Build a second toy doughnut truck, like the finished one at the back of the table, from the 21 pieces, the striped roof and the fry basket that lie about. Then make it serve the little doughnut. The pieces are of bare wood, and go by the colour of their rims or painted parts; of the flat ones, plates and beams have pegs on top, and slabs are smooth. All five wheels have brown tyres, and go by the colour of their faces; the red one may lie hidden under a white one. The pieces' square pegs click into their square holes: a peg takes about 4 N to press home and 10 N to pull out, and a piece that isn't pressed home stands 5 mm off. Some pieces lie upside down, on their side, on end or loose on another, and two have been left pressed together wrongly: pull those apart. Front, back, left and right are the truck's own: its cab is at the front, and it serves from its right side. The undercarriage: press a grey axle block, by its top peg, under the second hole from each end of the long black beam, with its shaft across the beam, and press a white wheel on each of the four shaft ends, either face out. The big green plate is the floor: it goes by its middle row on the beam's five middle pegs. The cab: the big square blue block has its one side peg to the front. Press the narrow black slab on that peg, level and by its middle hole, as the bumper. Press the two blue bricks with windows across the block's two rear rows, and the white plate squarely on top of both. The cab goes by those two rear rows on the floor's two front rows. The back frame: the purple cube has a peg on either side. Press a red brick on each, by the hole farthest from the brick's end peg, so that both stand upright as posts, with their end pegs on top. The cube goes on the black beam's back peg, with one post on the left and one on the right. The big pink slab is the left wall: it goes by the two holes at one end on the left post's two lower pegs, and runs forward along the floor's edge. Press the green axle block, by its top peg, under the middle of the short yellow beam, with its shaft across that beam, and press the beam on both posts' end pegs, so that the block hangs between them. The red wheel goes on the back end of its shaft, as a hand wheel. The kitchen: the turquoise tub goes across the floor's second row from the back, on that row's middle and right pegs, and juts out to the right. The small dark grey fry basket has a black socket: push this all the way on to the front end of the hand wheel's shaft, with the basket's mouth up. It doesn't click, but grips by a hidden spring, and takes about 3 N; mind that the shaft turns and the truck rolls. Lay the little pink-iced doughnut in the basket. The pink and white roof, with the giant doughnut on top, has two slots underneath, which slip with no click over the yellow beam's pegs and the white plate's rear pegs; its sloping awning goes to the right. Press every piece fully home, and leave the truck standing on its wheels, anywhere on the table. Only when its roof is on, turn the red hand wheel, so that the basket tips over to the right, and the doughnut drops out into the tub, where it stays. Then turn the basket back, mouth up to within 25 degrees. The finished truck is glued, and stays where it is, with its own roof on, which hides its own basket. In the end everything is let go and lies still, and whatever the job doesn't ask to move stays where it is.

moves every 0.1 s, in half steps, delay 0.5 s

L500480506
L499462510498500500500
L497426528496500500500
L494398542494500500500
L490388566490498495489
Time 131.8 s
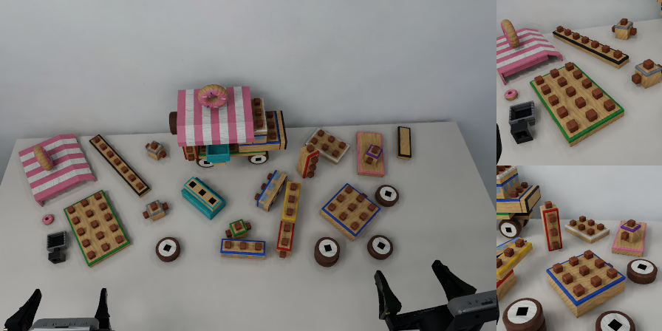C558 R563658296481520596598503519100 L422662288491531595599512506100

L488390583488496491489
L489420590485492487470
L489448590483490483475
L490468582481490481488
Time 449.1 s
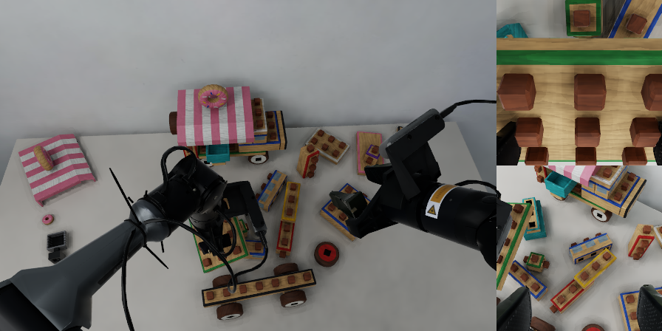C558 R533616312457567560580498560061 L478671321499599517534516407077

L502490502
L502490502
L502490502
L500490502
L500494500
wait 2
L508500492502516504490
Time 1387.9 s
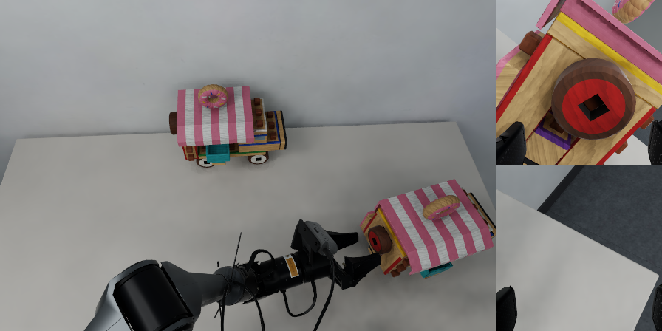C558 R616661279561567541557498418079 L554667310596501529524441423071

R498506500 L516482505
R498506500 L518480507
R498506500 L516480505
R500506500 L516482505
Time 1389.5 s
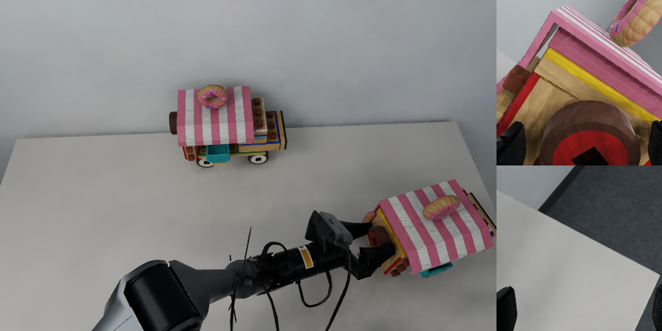C558 R616661279561567541557499418079 L561664313595498530523442422071

R498506500 L502486500
R500506498 L502486502
R500506498 L502486500
R498506500 L502488500
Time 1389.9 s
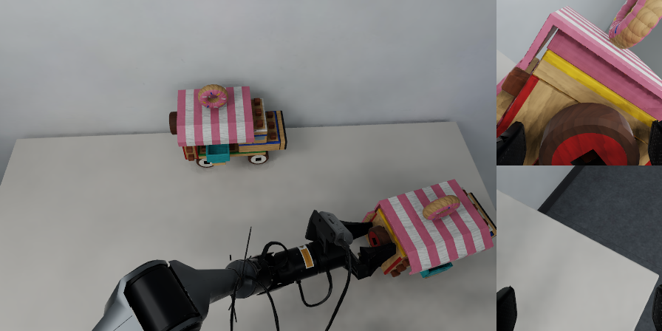C558 R616661279561567541557498418079 L561664314595498530523442422071

R498506500 L502488500
R498506500 L502488502
R498506500 L502488500
R500506498 L502488500
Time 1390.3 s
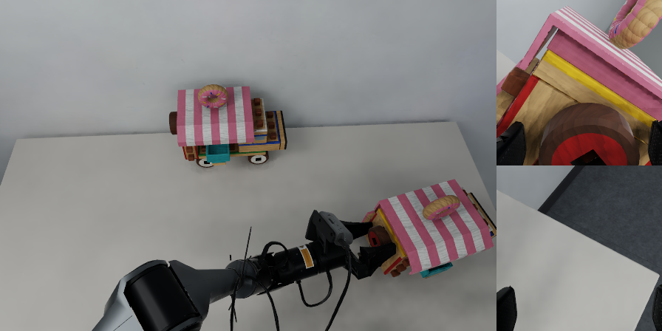C558 R616661279561567541557498418079 L561664314595498530523442422071

R500506498 L502488500
R498506500 L502488500
R498506500 L502488500
R498506500 L502490500
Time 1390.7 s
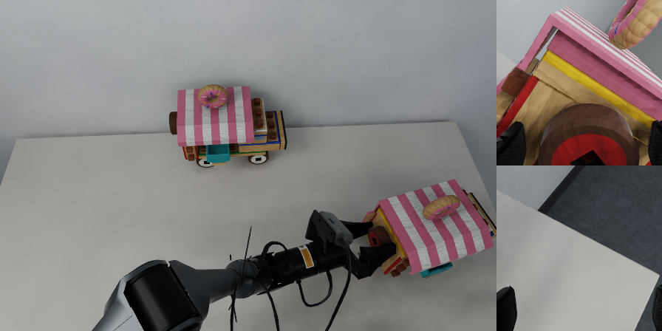C558 R616661279561567541557499418079 L561664314595498530523442422071

R500506498 L502492500
R500506498 L500494500
R498506500 L500494500
R498506500 L500496500
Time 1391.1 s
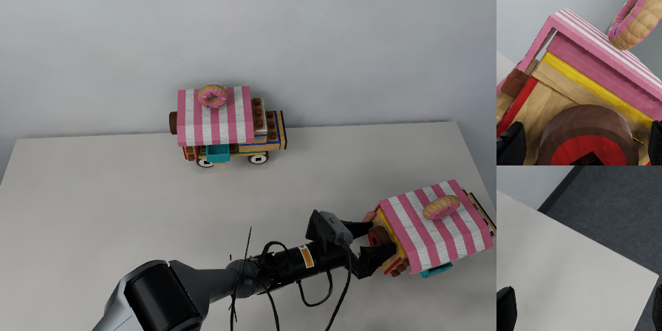C558 R616661279561567541557499418079 L561664314595498530523442422071

R498506500 L500496500
R498506500 L500498498
R498506500 L500502496500500502500
R500506498 L500506494
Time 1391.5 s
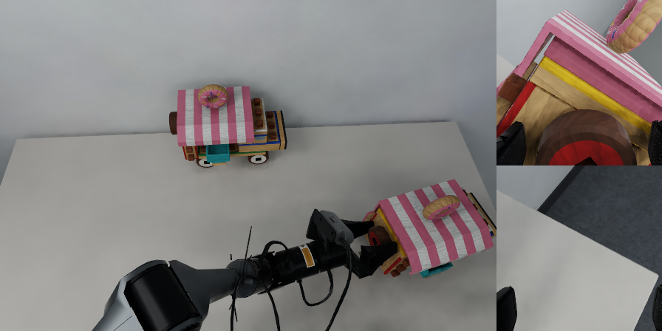C558 R616661279561567541557498418079 L561663314595497530523442422071

R500506498 L500510494500500504500
R498506500 L498506496
R498506500 L498506498
R498506500 L496506500
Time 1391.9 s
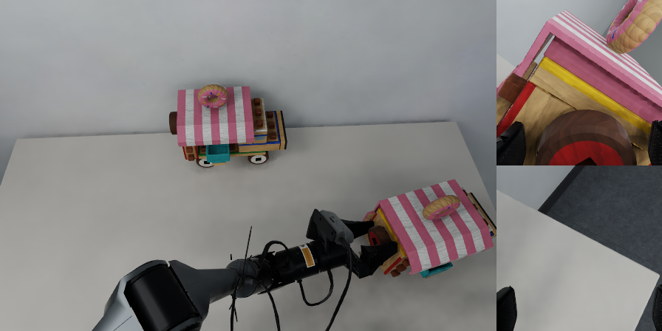C558 R616661279561567541557499418079 L561664313596498530523442422071

R498506498 L496504500
R500506498 L496504500
R500506500 L496504500
R498506500 L496504500
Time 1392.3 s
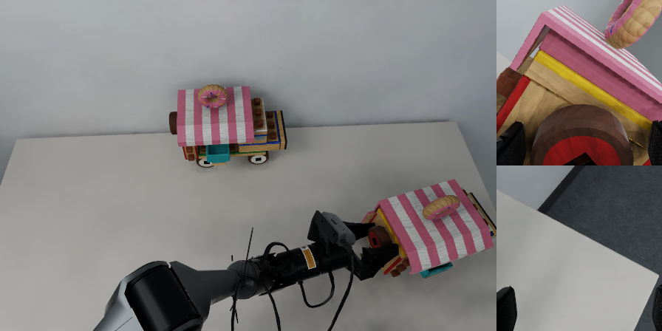C558 R616661279561567541557499418079 L562664313596499529523442422071

R498506500 L496504500
R500506500 L496502500
R500506498 L498500500
R500506498
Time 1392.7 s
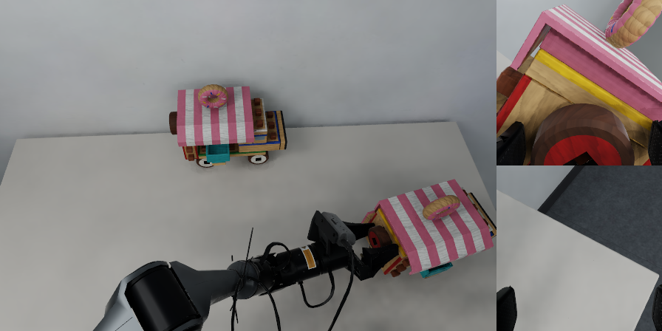C558 R616661279561567541557498418079 L562664313596499529523442422071

R498506500
R498506500
R498506500
R500506498
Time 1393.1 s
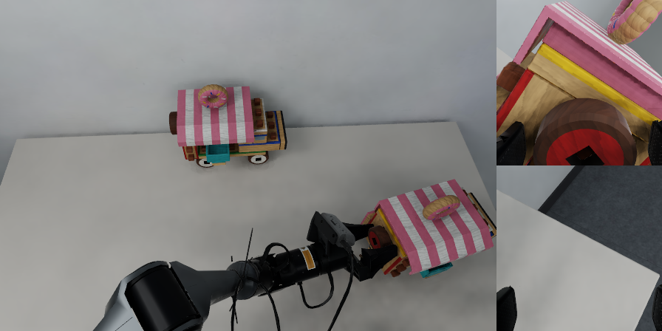C558 R616661279561567541557499418079 L561665313596499529524442422071

R500506498
R498506500
R498506500
R498506500
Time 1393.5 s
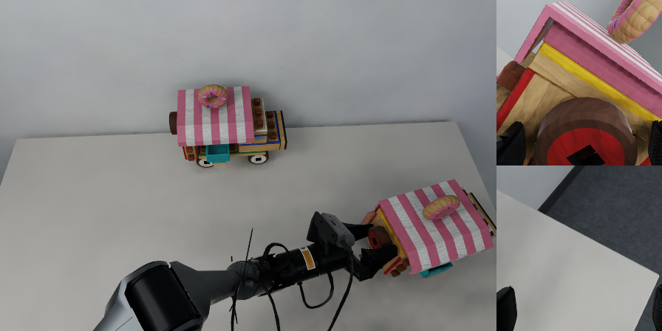C558 R616661279561567541557499418079 L561665313596499529524442422071

R500506498
R500506498
R498506500
R498506500
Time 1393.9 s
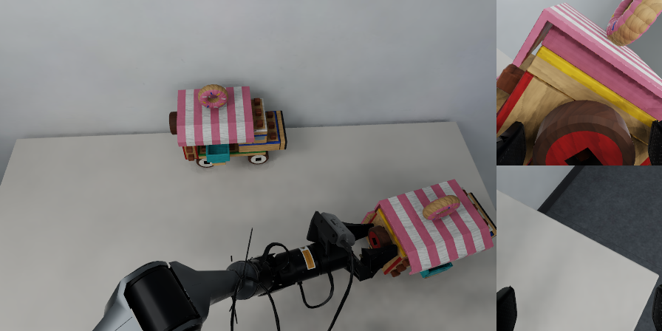C558 R616661279561567541557499418079 L561664313596499530524442422071

R498506500
R498506500
R500506500
R500506498
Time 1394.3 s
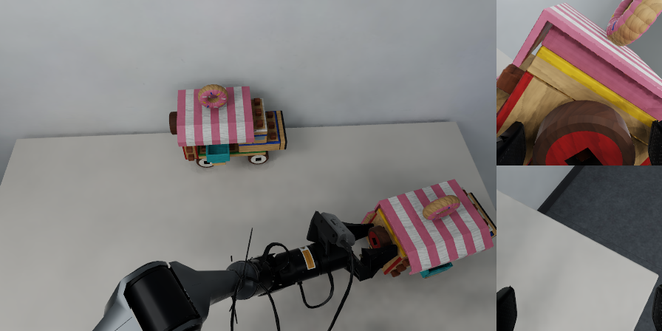C558 R617661279561567541557498418079 L561664313596499530524442422071

R500506498
R498506500
R498506500
R498506500
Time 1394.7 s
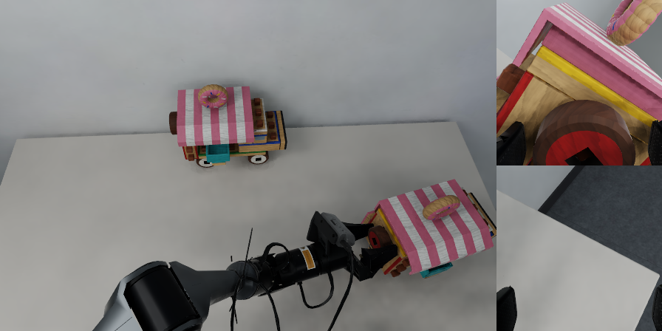C558 R616661279561567541557499418079 L561665313596499530524442422071

R500506498
R500506498
R498506500
R498506500
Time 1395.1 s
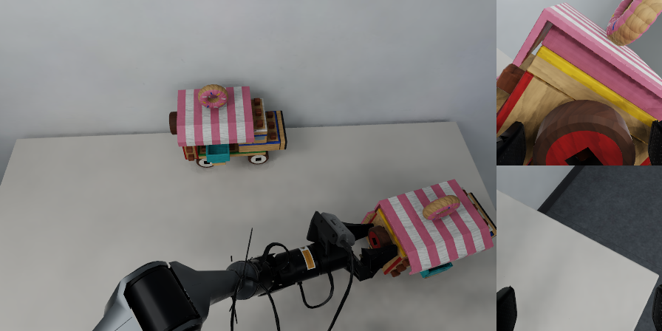C558 R616661279561567541557499418079 L561665313596499530524442422071

R498506500
R498506500 L500506500
R498506498 L500510500
R500506498 L500508500
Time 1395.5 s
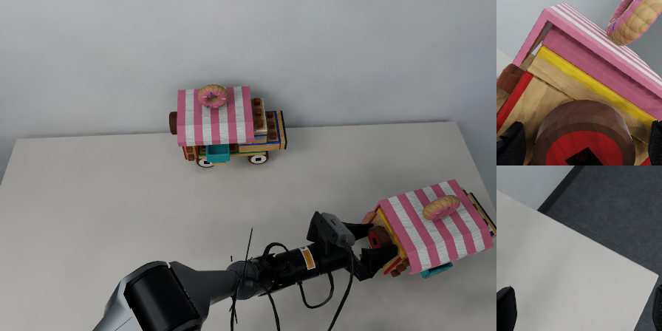C558 R617661279561567541557498418079 L561665313596499530524442422071

R500506500 L500508500
R498506500 L500508498
R498506500 L500508500
R500506498 L500508500500500500476
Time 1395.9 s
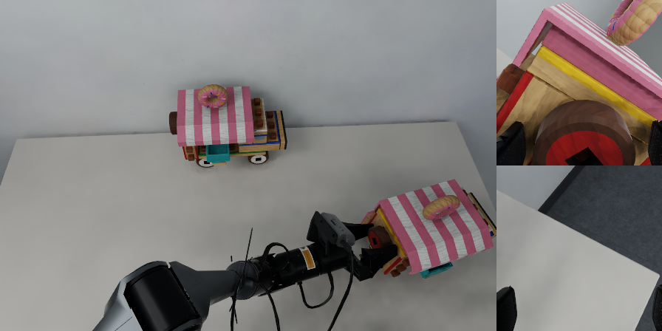C558 R616661279561567541557499418079 L561664313596499530524442422071

R500506498 L500508498500500500476
R498506500 L500508498500500500487
R498506500 L500506498
R498506500 L500506498
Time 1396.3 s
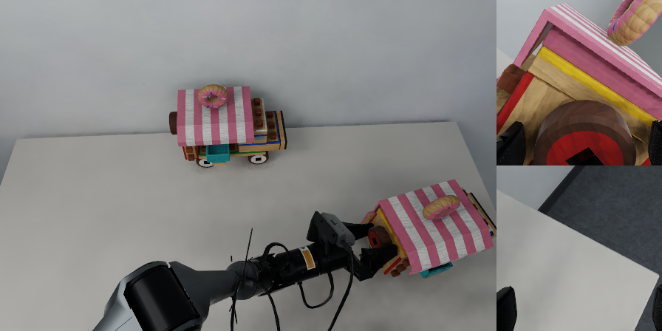C558 R616661279561567541557499418079 L561665313595499530524442422066

R500506500 L500506498
R500506498 L500508498498500500506
R500506498 L500508498
R498506500 L500506498
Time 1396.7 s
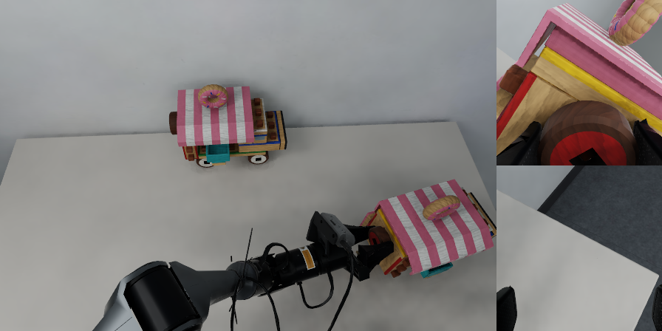C558 R616661279561567541557499418079 L561665313595499530524443422051

R498506500 L500506498
R498506500 L500506498
R498506500 L502506498
R500506500 L502506498
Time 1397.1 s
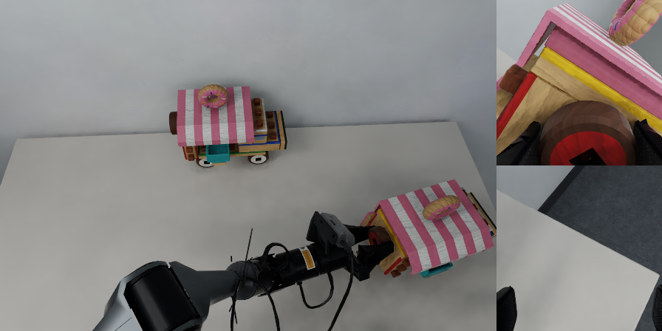C558 R616661279561567541557498418079 L561665313595499530524442422051

R500506498 L500506498
R500506498 L500506498
R498506500 L500506498
R498506500 L500506498
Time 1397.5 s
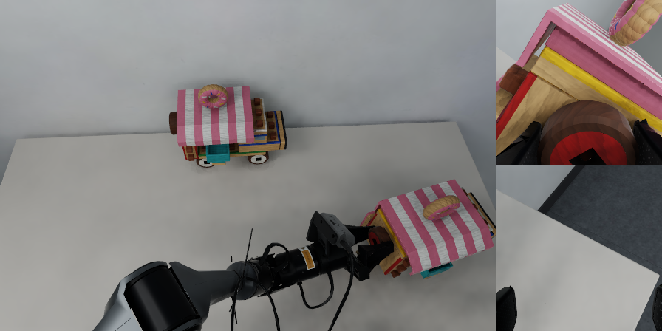C558 R616661279561567541557499418079 L561665313595499530524442422051

R498506500 L500506498
R500506500 L500506498
R500506498 L500506498
R500506498 L502506498
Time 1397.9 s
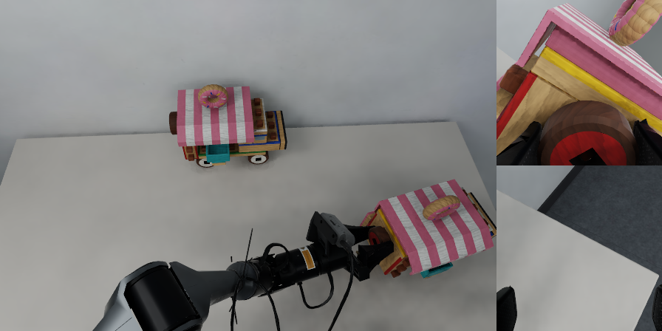C558 R616661279561567541557498418079 L561665313595499530524442422051

R498506500 L502504498
R498506500 L502504500
R498506500 L502504498
R500506498 L502504498
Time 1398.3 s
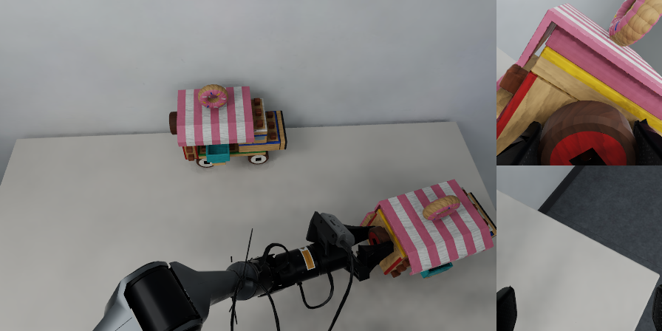C558 R616661279561567541557499418079 L561665313595499530524442422051

R500506498 L502504498
R498506500 L502504500
R498506500 L502504500
R498506500 L502504498
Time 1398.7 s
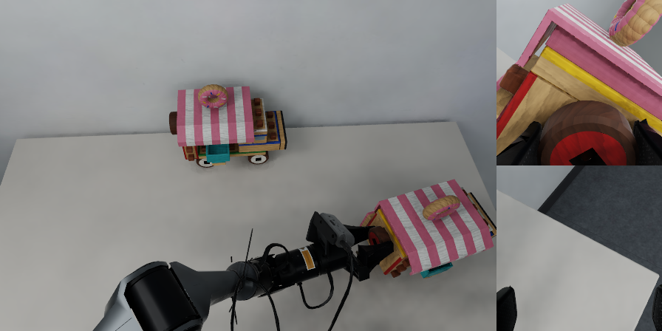C558 R616661279561567541557499418079 L561665313595499530524442422051

R498506500 L502504498
R498506498 L500504498
R500506498 L500504500
R500506498 L502504500
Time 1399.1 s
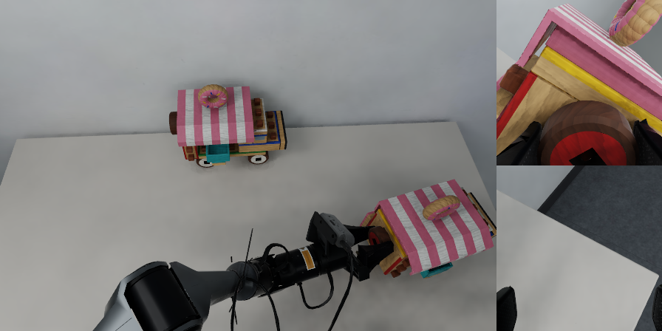C558 R616661279561567541557499418079 L561665313595499530524442422051

R498506498 L502504498508502502500
R498506500 L502504498516500505500
R498506500 L502504498532500510500
R498506500 L502504498543500514500
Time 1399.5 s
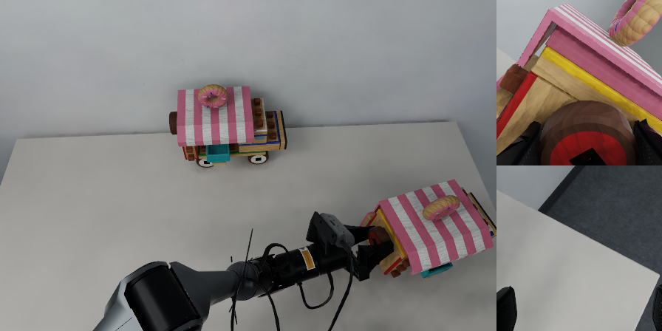C558 R616661279561567541557498418079 L561665313595499530524442422051

R500506498 L502504496549500515500
R500506498 L502504496551500517500
R498506500 L502504496551498517500
R498506500 L502504496551498517500
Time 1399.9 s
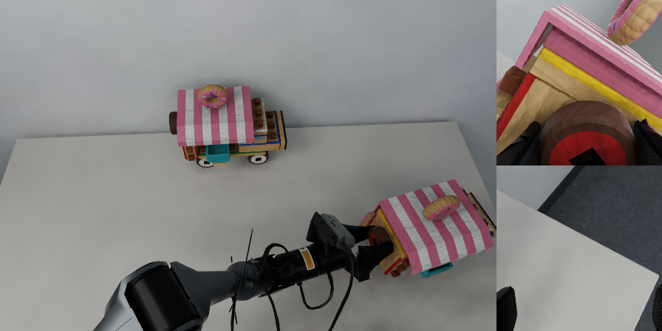C558 R616661279561567541557499418079 L561665313595499530525448418051

R498506500 L502504496551500517500
R498506500 L502504496549500517500
R500506498 L502504496549500517500
R500506498 L502504496551498517500
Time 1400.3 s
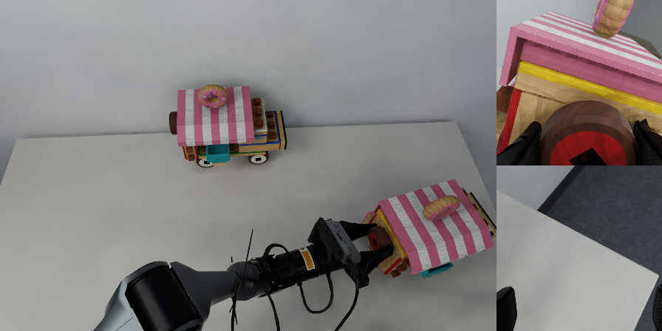C558 R616661279561567541557498418079 L561665313595498530529478407051

R498506500 L502506496551498517500
R498506500 L502506496551500517500
R498506500 L502506496549500517500
R498506500 L502506496549500517500
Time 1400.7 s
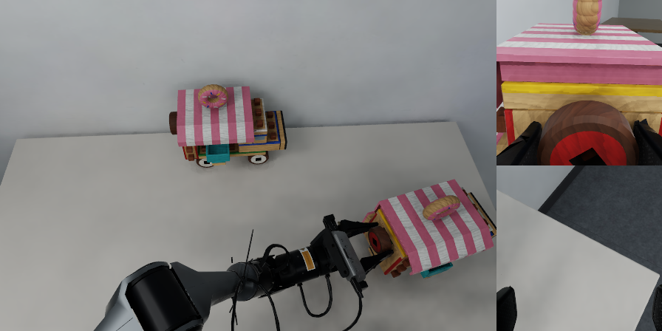C558 R616661279561567541557499418079 L561664313595498530530506405051

R498506498 L502506496549498517500
R500506498 L502506496551498517500
R500506498 L502506496549500517500
R500506500 L502506496549500517500
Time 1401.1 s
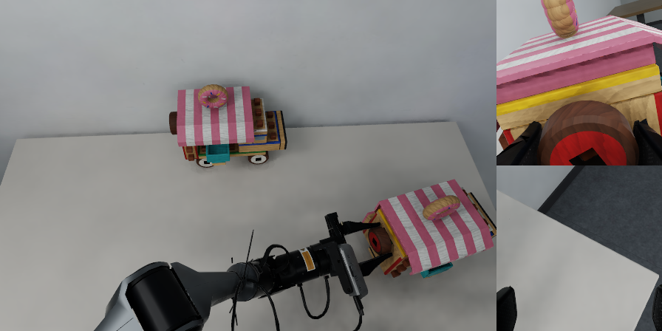C558 R616661279561567541557499418079 L561664312596498530529532410051

R498506500 L502506496549500517500
R498506500 L502506496549500517500
R498506500 L502508496549500517500
R500506498 L502508496551500517500
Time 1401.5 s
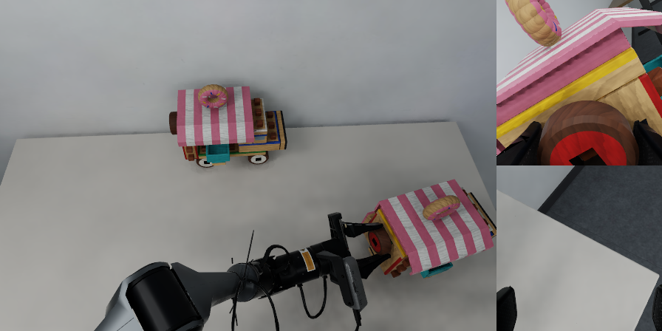C558 R616661279561567541557498418079 L561664312596498529525559423051

R500506498 L502508496551500517500
R498506500 L502508496551500517500
R498506500 L502508496549498517500
R498506500 L502508496549498517500
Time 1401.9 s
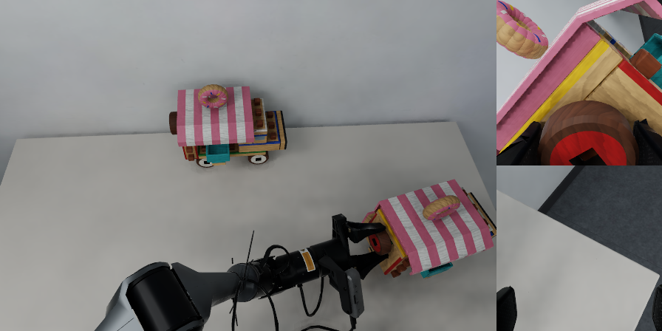C558 R616661279561567541557499418079 L561665312596498529518581445051

R498506500 L502508496541500514500
R500506498 L502508496531500512500
R500506498 L502508496518500507500
R498506500 L502506496508502504500
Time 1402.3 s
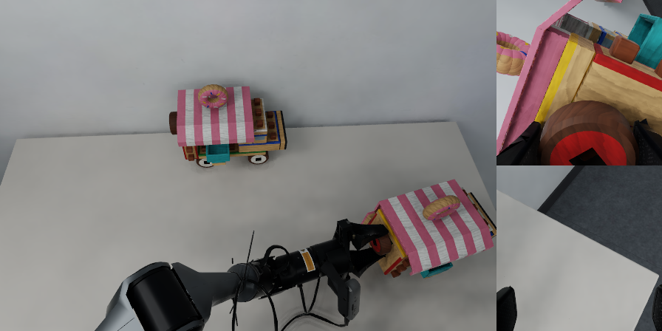C558 R616661279561567541557499418079 L561665312596499529511594467051

R498506500 L502506496
R498506500 L502506496
R500506498 L502506498
R500506498 L502506496
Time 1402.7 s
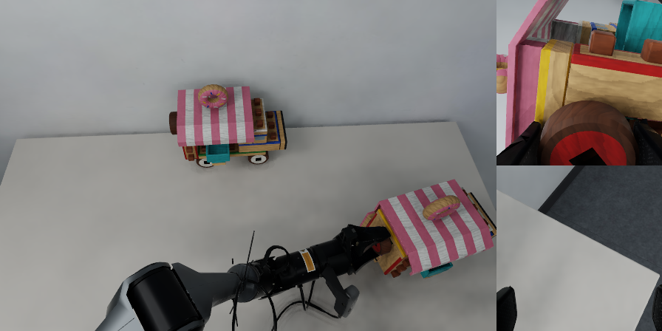C558 R616661279561567541557498418079 L561665312596499529505599486051

R498506500 L502506498
R498506500 L502506498
R498506500 L502506496
R498506500 L502506498
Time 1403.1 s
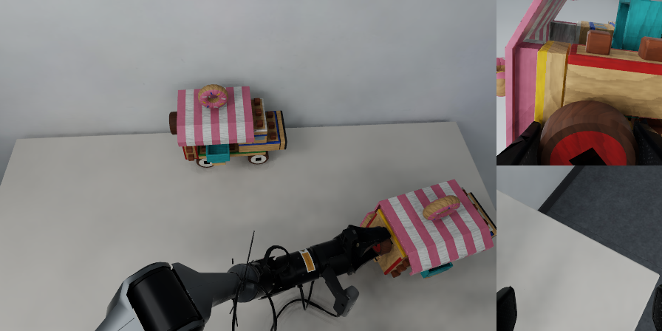C558 R616661279561567541557499418079 L561665312596499529505599487051

R500506498 L502506498
R500506498 L502506498
R498506500 L502506498
R498506500 L502506498
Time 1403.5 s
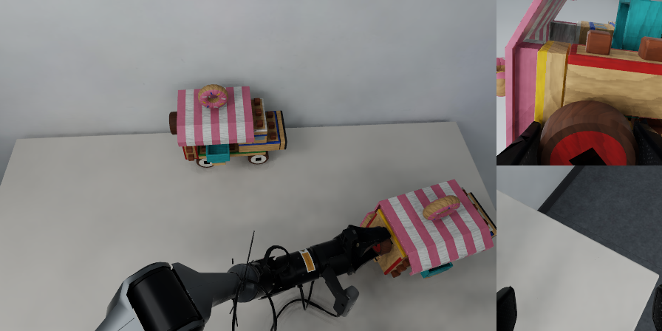C558 R616661279561567541557499418079 L561665312596499529505599487051

R498506500 L502506498
R500506498 L502506498
R500506498 L502506498
R498506500 L502504498
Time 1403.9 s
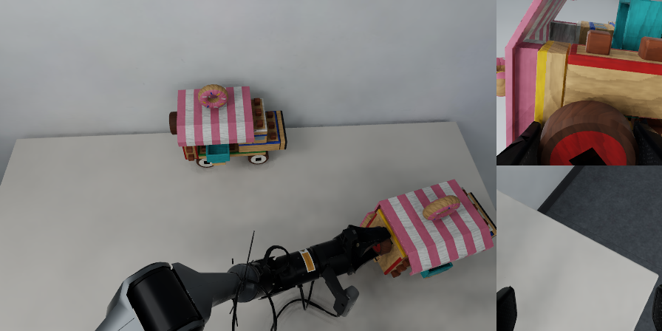C558 R616661279561567541557498418079 L561665312596499529505599487051

R498506500 L502504498
R498506500 L502504498
R498506500 L502504498
R498506500 L502504498
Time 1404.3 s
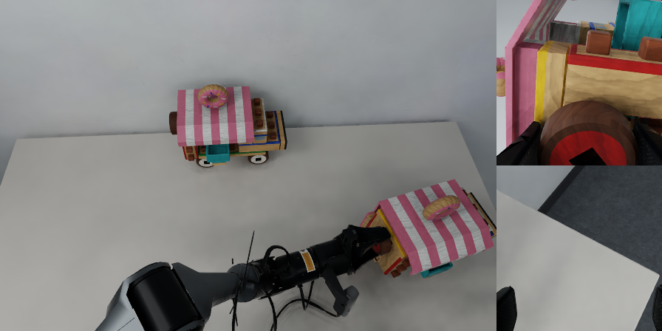C558 R617661279561567541557498418079 L561665312596499529505599487051

R500506498 L500504498
R500506498
R498506500
R498506500
